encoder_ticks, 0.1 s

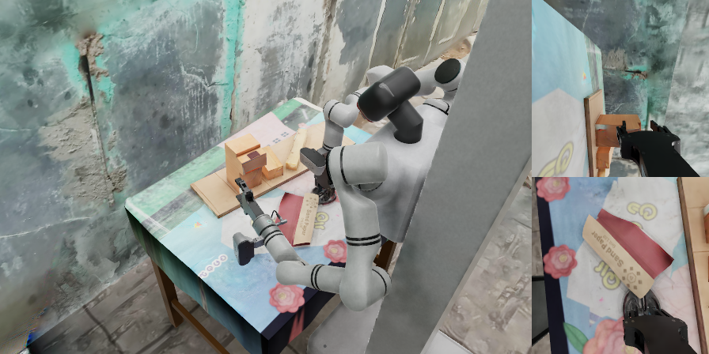R joints 62 106 -137 -94 -121 -89 186, 236 -39 14, 1 4 -100, 98 -19 0, 35. L joints 34 -108 109 90 17 40 -125, 344 236 151, 95 -32 0, 0 0 100, 63. Camera -319 825 1040, 50 -53 -69, -72 -69 0
2758,3260,484,980,668,1034,4160,35,2436,824,3286,3074,2243,2504,631,63

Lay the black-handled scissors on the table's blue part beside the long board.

2758,3262,483,980,667,1033,4161,0,2436,824,3286,3074,2243,2504,631,64
